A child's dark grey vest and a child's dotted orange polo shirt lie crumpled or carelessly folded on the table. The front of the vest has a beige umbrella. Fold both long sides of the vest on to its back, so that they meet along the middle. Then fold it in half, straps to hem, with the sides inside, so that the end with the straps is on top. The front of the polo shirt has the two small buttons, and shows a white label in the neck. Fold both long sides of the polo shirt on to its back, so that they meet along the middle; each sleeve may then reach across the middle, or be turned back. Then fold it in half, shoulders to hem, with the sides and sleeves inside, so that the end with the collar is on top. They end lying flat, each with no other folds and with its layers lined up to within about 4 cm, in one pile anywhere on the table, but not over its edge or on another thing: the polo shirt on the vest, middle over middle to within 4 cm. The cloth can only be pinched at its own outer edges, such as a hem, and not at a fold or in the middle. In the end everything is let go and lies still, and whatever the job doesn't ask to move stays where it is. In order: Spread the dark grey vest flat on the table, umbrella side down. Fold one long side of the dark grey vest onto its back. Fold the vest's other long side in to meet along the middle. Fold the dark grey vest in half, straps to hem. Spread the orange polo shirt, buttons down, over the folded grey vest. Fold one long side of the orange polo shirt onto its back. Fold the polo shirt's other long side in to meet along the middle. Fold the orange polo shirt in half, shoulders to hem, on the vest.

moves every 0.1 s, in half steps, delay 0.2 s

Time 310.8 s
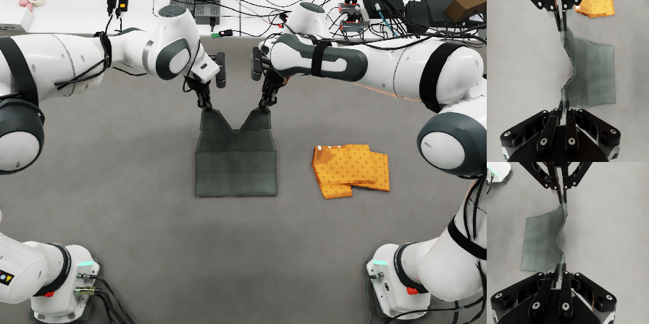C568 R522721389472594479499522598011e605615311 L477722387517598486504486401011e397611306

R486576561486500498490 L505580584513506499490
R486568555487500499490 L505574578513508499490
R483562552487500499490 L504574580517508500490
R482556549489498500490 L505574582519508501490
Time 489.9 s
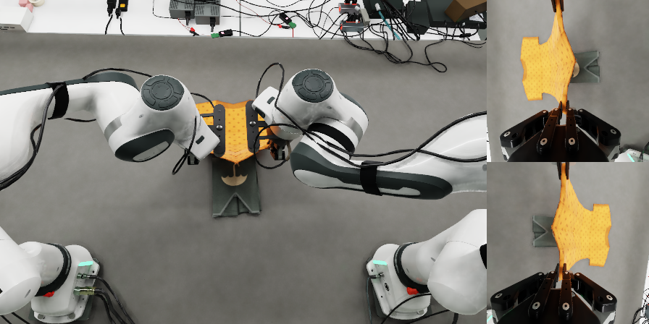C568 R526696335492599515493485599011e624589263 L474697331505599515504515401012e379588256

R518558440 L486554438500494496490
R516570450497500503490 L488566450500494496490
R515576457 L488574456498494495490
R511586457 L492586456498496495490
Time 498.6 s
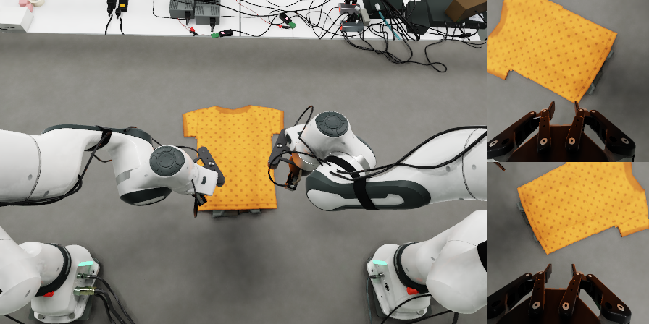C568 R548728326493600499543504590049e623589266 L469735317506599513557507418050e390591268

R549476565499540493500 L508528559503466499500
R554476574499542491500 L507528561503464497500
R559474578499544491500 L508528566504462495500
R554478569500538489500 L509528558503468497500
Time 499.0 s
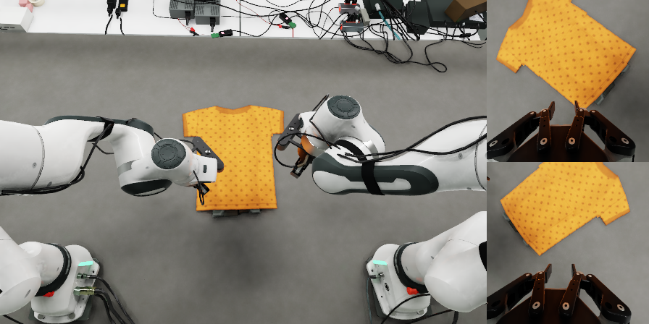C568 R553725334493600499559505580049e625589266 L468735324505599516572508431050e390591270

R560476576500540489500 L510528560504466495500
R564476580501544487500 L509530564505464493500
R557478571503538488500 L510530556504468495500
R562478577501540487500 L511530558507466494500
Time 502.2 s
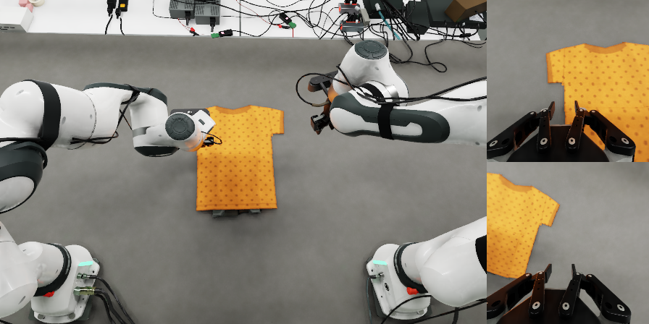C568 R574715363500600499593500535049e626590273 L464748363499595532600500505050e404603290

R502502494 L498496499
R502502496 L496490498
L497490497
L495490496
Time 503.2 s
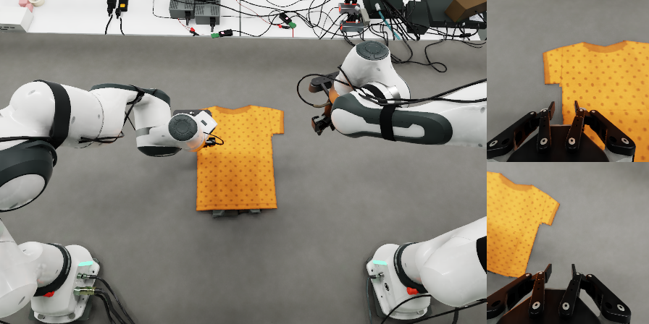C568 R574715362500600499593500536049e626590272 L465749364499595533600499504050e405604291

L492500493
L493500495
L496500498
hold
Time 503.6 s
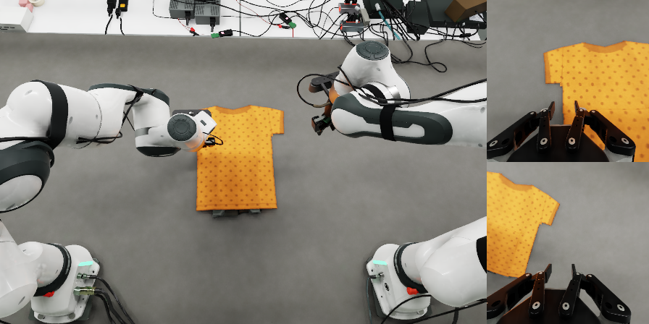C568 R574715362500600499593500535049e626590272 L465749363499595532600499505050e405604290

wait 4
L498512504
L497522507
L499528508
L501534509
L503534508
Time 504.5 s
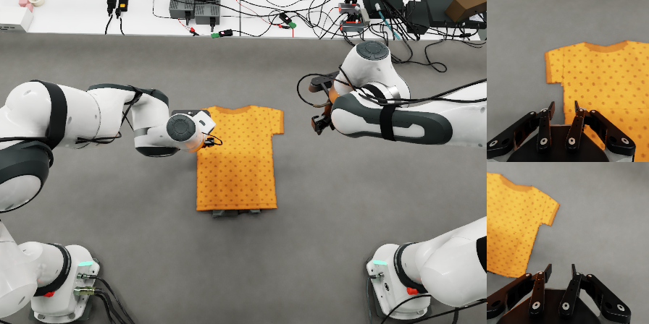C568 R574715362500600499593500535049e626590272 L464749363499595532600500505049e405604290

L508538507
L512540507
L515542506
L517542507
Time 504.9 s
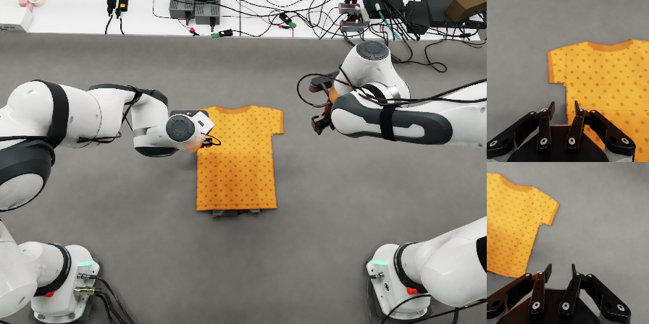C568 R574715362500600499593500535049e626590272 L462751363497595532600501505049e405604291

L519536508
L520530510
L521526511
L521522513
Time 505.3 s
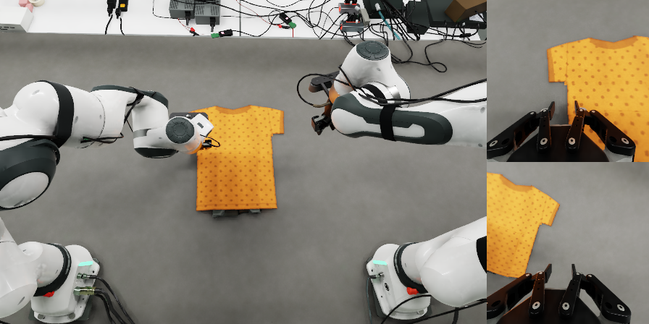C568 R574715362500600499593500535049e626590272 L462753363497595532600501505049e406605292

L521522513501502498460
L521522513501502498460
L520522510501500498460
L514518508501500498467
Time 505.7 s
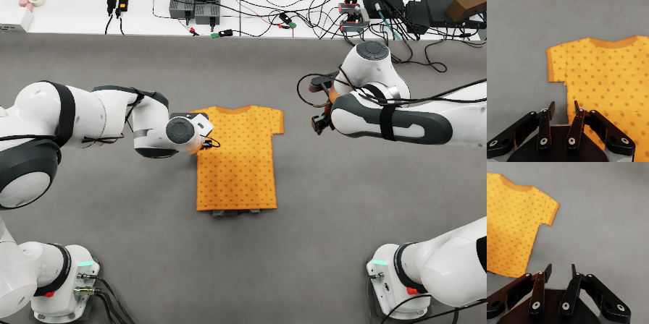C568 R574715362500600499593500535049e626590272 L462754363498595532600501505033e407606292

L509512506500500500483
L503502503500500500489
L496498498500500500489
L493498495500500500489
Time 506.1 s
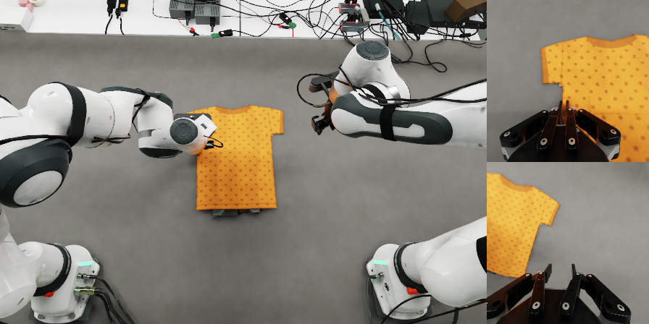C568 R574715362500600499593500535049e626590272 L465756365499595532600500505012e409608294

L493498495
L494498493
L494498493
L496498494
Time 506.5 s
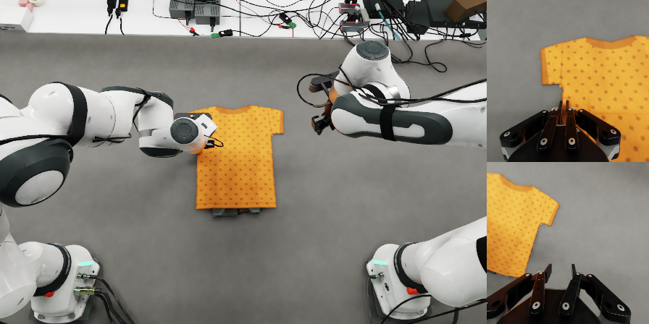C568 R574715362500600499593500535049e626590272 L465756365499595533600500505012e409608294

L496498494
L496496494
L496496494
L496496494
L497496497
L497496497
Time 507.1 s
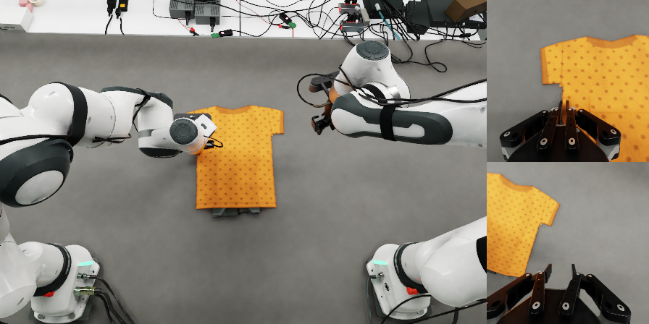C568 R574715362500600499593500535049e626590272 L464757365499595532600500505012e409608294

L497494497
L497494497
L498494499
L500494500
L501496503
L503496503
L503496503
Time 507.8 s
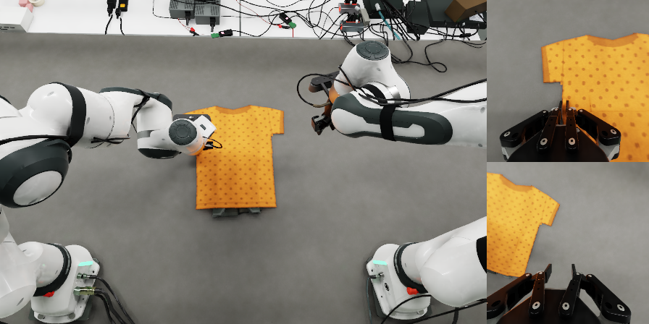C568 R574715362500600499593500535049e626590272 L464757364499595532600500505012e409608293

L505484504500500504490
L505474504500500506490
L509450504500500517490
L516432502498500525490
L530422501497500533490
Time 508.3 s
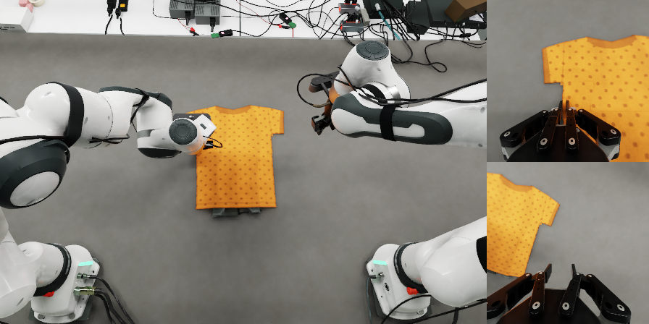C568 R574715362500600499593500535049e626590272 L464754364497594533600502505012e408607292

L541420500496502537490
L552430500493502538490
L563444500490502539490
L571462501490502539490
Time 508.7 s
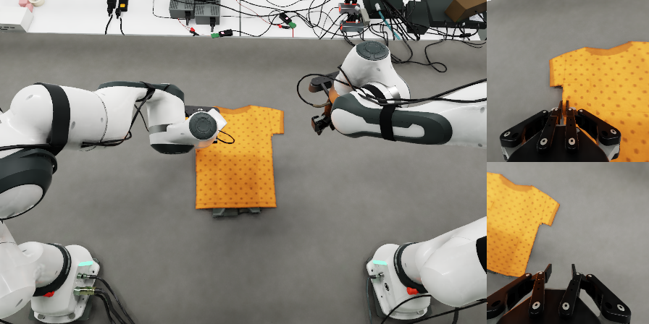C568 R574715362500600499593500535049e626590272 L466741365480592534598519506012e408604288

L580480505489502539490
L590506507487500538490
L595526506487500538490
L594544508486500535490
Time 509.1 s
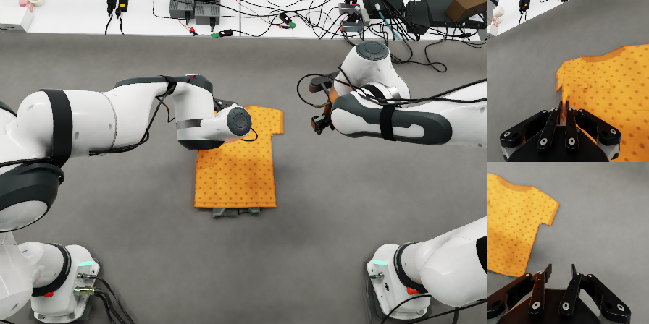C568 R574715362500600499594500535049e626590272 L474729364462586535592538507012e414608286

L593554505486500533490
L587560505485498531490
L578564504484498528490
L570566503485498526490
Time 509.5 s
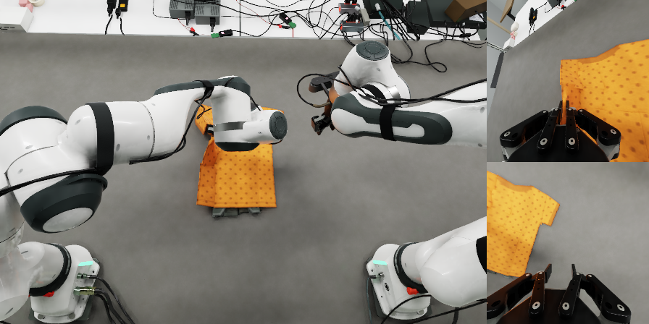C568 R574715362500600499594500535049e626590272 L484730365448578535584553507012e427621289

L564570502484498524490
L554566500486498518490
L545562501486498514490
L531554498485498509538
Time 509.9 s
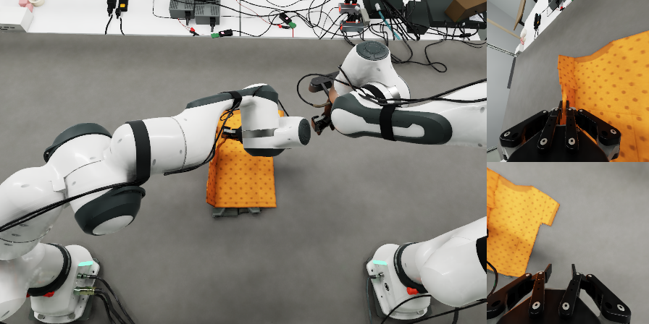C568 R574715362500600499594500535049e626590272 L491734366438571534577564507012e437638290

L520544498487498505538
L516534493486500503538
L513526490487500501527
L517506485487500501514
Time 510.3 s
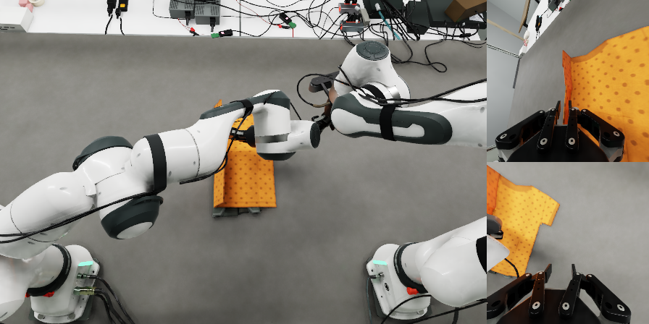C568 R574715362500600499594500535049e626590272 L495736367435569534574566508035e441649291

L524488479487500501500
R493506501503502499500 L516470483484498498500
R484512502504504500500 L506460485483498493500
R468528504508508501500 L470472499480498485500
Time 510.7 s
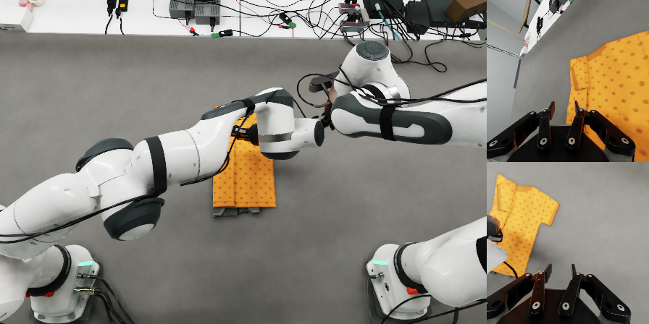C568 R574715362500600500594500535049e626590272 L497731366435569533575566508050e441649290

R455540503511512500500 L437482507476498479500
R459540500509512499500 L429498506476498479500
R457544500510512497500 L408506504473496476500
R456544502512512498500 L402512497475496472500
